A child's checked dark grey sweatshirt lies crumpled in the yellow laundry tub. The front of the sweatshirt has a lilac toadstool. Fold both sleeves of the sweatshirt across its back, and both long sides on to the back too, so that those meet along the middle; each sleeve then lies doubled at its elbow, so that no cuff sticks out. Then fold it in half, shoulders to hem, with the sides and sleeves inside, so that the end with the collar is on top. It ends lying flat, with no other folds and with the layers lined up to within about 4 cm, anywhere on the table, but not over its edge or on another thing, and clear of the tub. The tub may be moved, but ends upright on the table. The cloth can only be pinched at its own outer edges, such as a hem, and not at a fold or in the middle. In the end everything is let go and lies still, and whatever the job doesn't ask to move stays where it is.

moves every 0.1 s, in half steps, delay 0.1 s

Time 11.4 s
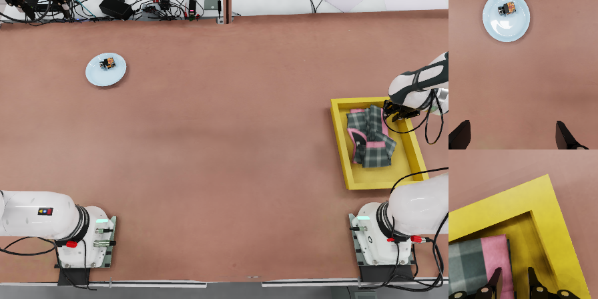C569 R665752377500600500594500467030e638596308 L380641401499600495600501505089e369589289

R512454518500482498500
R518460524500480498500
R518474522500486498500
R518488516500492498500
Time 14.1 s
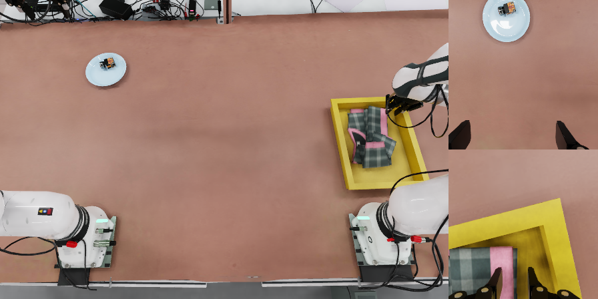C569 R664746380500600499597500477030e637595305 L380641401499600495600501505089e369589289

R490534494
R494534494
R494530494
R492526496
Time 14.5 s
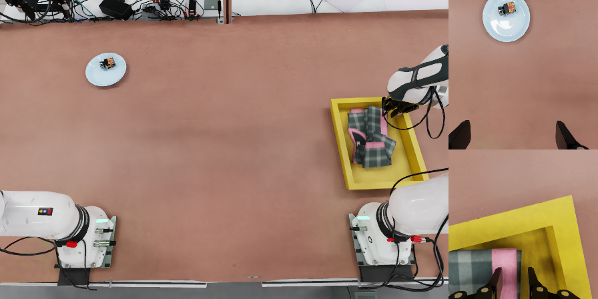C569 R663750380501600498598498478030e637596308 L380641401499600495600501505089e369589289

R490522498
R488518500
R488512500
R490510500
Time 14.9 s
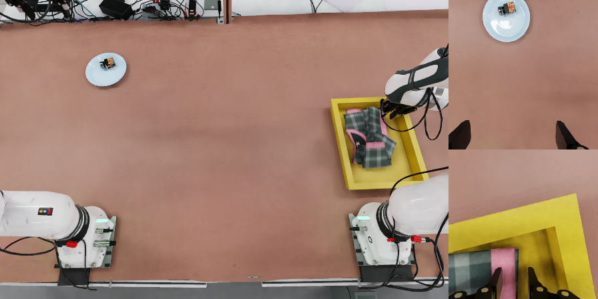C569 R663753380502600498598498478030e637597311 L380641401499600495600501505089e369589289

R490508498
R490508498
R490508498
R490508498
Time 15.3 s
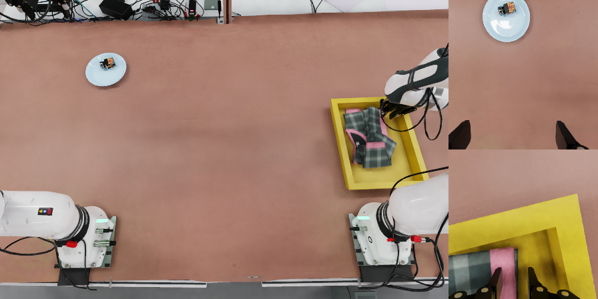C569 R663753380502600498598498479030e637597311 L380641401499600495600501505089e369589289

R490508496
R494508494
R496506492
R500506492
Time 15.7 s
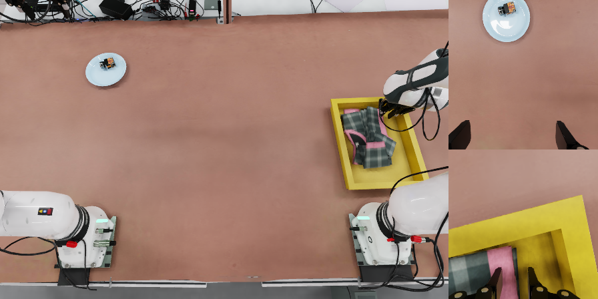C569 R662753381501600500597499477030e637597311 L380641401499600495600501505089e369589289

R500504492
R498504494
R498504494
R498504494
R498502494
R498502494
R498502494
R498502494500498502470
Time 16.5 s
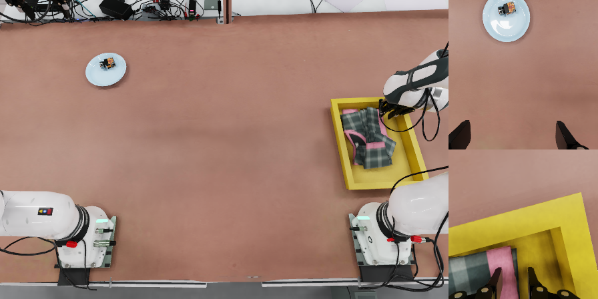C569 R662753380501600500597499476030e637597311 L380641401499600495600501505089e369589289

R500502496500498502470
R500502494500498502472
R500502494498496500488
R500498500500496500489
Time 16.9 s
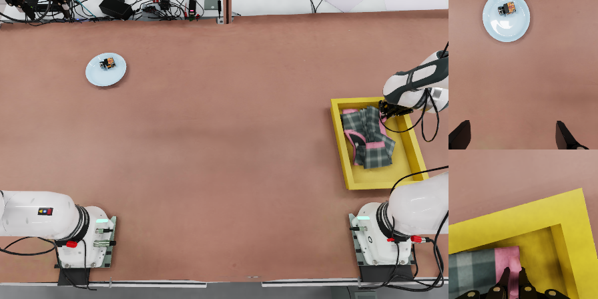C569 R662754379501600500597499475011e637597311 L380641401499600495600501505089e369589289

R502494504502496500489
R502494504
R500494502
R500494502
